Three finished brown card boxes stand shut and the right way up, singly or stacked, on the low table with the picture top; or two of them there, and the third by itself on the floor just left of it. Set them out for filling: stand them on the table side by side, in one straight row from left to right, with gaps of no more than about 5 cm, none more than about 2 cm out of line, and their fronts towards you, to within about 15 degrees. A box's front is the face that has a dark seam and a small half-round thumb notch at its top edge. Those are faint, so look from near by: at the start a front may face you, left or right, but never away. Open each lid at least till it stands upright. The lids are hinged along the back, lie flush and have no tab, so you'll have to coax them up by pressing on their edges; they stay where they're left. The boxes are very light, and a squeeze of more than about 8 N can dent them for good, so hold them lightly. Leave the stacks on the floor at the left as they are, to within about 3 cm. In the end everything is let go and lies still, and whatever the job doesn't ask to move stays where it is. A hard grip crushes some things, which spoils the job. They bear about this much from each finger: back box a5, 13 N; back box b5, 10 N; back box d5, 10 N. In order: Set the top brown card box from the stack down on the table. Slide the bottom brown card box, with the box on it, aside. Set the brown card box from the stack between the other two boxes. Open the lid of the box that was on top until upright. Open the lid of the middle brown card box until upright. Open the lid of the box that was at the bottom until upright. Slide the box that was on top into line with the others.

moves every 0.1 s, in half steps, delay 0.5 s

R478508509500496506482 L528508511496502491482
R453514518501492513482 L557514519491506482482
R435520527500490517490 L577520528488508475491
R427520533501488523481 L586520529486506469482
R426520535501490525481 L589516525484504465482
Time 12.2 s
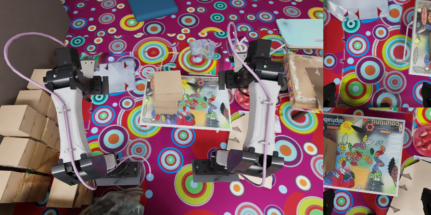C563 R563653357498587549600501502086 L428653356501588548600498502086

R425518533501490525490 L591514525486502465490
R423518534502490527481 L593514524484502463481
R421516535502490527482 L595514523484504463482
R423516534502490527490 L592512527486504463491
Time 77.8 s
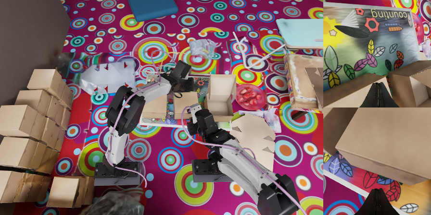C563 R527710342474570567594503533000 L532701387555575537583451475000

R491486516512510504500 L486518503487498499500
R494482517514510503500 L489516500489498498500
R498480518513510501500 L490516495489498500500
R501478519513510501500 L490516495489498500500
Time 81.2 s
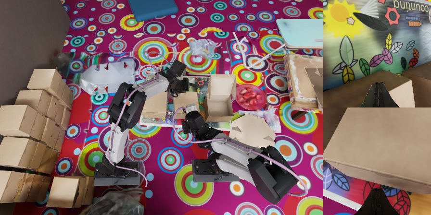C563 R525716347480567571597502525000 L527710387552580530585450485000

R498480511 L509508501
R500482504 L509508501
R503484501 L509508501
R503482501501498497500 L506506498
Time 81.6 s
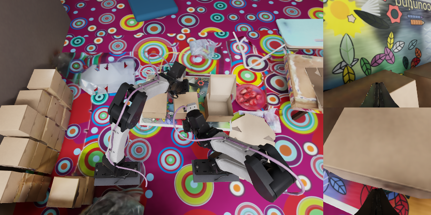C563 R525715349480567572597502525000 L527711387552580530585450485000

R501478504504498499500 L503506497
R501476504506498500500 L500504496
R502468506507500502500 L500504496
R501462508509500501500 L500504496
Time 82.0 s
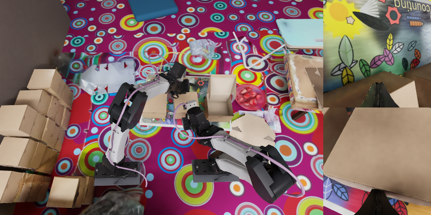C563 R525712350479566572597503525000 L528711388552579532585450484000

R501456513511500500500 L499504496
R502454516511500500500 L499504496
R504456520513500499500 L499502496
R504456522513500499500 L499502496
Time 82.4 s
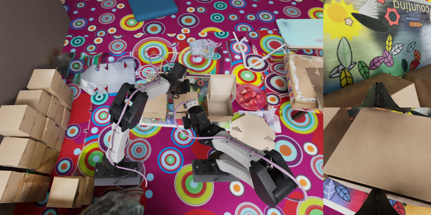C563 R524708351478564574597503526000 L529711388552579532585450484000

R503456525513500501500 L499502496
R500454528513500501500 L499502496
R502454532514500503500 L499502496
R500456534516500502500 L499504496
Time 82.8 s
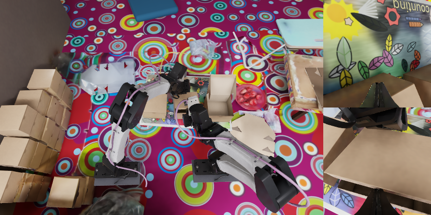C563 R524701353477560577597503526000 L529711388552579532585450484000

R501470525509500501500 L499500503
R498474518506500500500 L498500507
R497476514506500500500 L498490518
R497478508 L496480529
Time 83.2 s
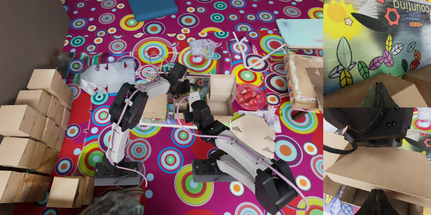C563 R524695356477555580596503526000 L529711388552579532585450484000

R498482505 L497464537502502493500
R498486501 L497450537505504490500
R500490500 L496444538508502488500
R501488497 L497442536510502487500
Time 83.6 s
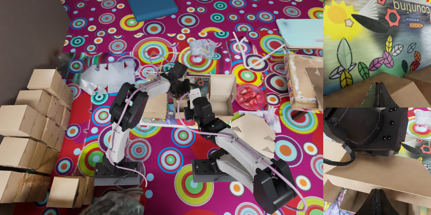C563 R525693358477554581597503526000 L529711388551580531586451485000

R500488496 L496446529511504489500
R502488493 L497448525511504489500
R502488493 L496444527513504489500
R500492496 L496446527513502490500
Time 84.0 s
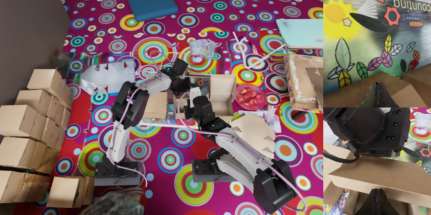C563 R525691358477553581597503526000 L529709391553580527585449486000

R501490491 L496438527515502490500
R501486485 L496430527516502487500
R501486487 L496432527516502487500
R502490493 L496432529519500488500
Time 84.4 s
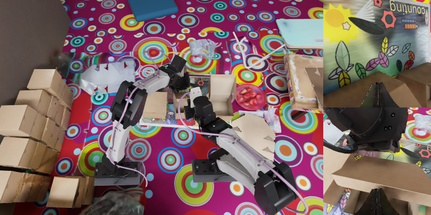C563 R525690358477553582597503526000 L529708391554580525584447486000

L498432529519500488500
L500432528520500490500
L500432528520500490500
L500432528520500490500
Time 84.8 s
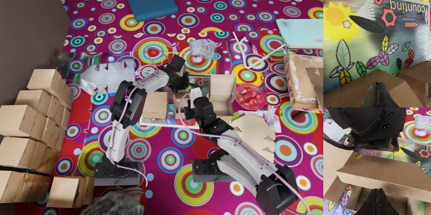C563 R524688356476552582596502527000 L528708390555580523583446487000

L499436526520500490500
L502446523516500492500
L507468517510500494500
L505492509
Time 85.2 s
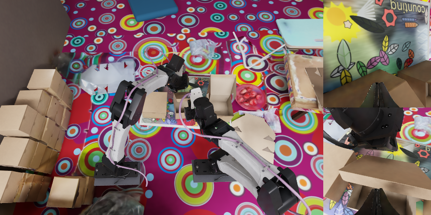C563 R525688355477553582596502526000 L527707391556580524583446486000

L503508501
L499514498
L499512496
L499512496
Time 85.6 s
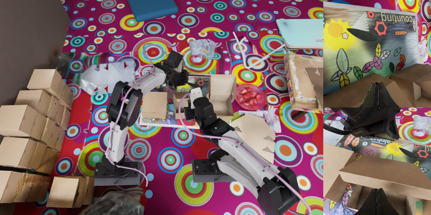C563 R525688356477552582597502525000 L528698394559575530581444482000

L499512498
L499512498
L499512496
L499512498
L499512498
R492500497498490501500 L472500494505498502500
R487500494498480501500 L444488489513496506500
R487500494498480501500 L445480491513494506500
R495502493500476500500 L438446494523492504500
R502504493502472499500 L438430494531492503500
R503504492502476499500 L446446489527494502500
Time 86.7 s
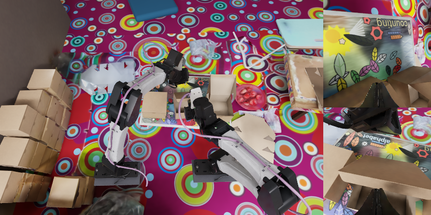C563 R525688356477553582597502526000 L528698394559575530580444482000

R501514485502470499500 L442452484527494504500
R501524480501466497500 L440458478528492506500
R501528480499472498500 L451468478522494507500
R500532478499468498500 L453460473526494507500
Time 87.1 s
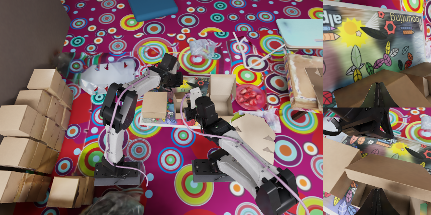C563 R524687356470553580594503534000 L518699390555576534583447482000

R497532475502464499500 L454460469528494506500
R500530478502470499500 L459472467522494507500
R497528475503468501500 L467472459522494507500
R494524474505464502500 L475474452524494508500
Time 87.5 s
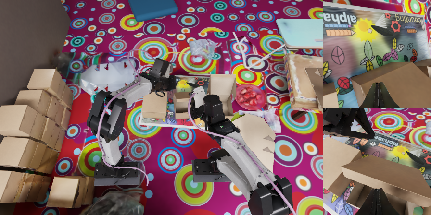C563 R527687356464551578591502541000 L508696384552575541585452480000

R499524477503468503500 L478484449521496509500
R499530475503466503500 L482480443523496508500
R498532473503462503500 L482478443524496508500
R500534472501464504500 L481482445521494509500
